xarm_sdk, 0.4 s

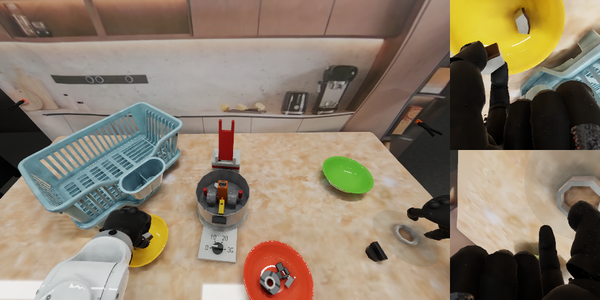R 402 -580 64, 0 0 -100, -100 -10 0, 36, tips -9 -131 187, -9 -169 186, -10 -141 106, 3 -138 95, 18 -131 88. L 355 206 92, 4 -34 -94, 86 49 -14, 16, tips -1 141 179, 0 167 176, -14 141 92, 4 140 85, 17 139 82. Camera 170 -9 615, 70 1 -71, 1 -100 0
right.set_servo_cartesian([401.7, -580.5, 64.3, 179.9, 0.2, -84.5])
right.set_gripper_position(325)
right.move_thumb(-9.2, -130.9, 186.8)
right.move_index(-8.7, -169.1, 186.4)
right.move_middle(-9.5, -140.5, 106.0)
right.move_ring(3.0, -137.5, 94.9)
right.move_little(18.4, -130.7, 87.8)
left.set_servo_cartesian([355.3, 206.2, 92.4, -171.6, 18.4, 122.6])
left.set_gripper_position(146)
left.move_thumb(-0.8, 140.8, 178.7)
left.move_index(0.1, 167.4, 175.5)
left.move_middle(-14.4, 140.5, 92.0)
left.move_ring(3.7, 140.1, 85.0)
left.move_little(17.1, 139.1, 81.6)

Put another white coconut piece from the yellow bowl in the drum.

right.set_servo_cartesian([401.8, -580.4, 64.4, 179.9, 0.1, -84.4])
right.set_gripper_position(343)
right.move_thumb(-8.3, -131.2, 186.4)
right.move_index(-8.3, -168.4, 186.1)
right.move_little(18.3, -130.8, 87.6)
left.set_servo_cartesian([385.6, 171.7, 138.2, -174.3, 19.7, 104.4])
left.set_gripper_position(0)
left.move_middle(-14.5, 140.6, 91.9)
